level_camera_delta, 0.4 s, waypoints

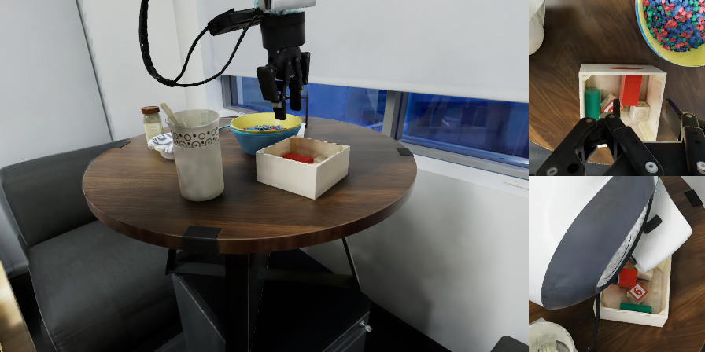R 42 125 576, 8 99 11, 58 -14 80, 52. Camera 256, -1 41 91, 100 3 0

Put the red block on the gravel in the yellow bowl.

R517520499501508500499
